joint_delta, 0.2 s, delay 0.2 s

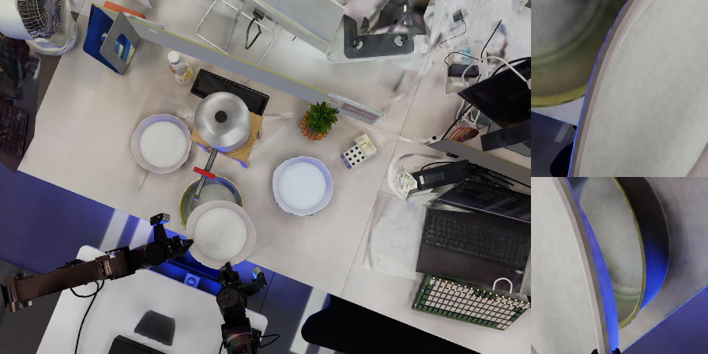R joints 34 49 47 -43 0 88, 221 -151 192, 56 41 -72, -59 -42 -69, 3. L joints -53 81 65 -28 -2 -90, 243 -22 189, 42 -55 -72, 44 -57 70, 3. Camera 426 -190 1514, 6 2 -100, 36 -93 0

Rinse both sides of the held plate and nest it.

R501498500503501503519 L501500500499500498497
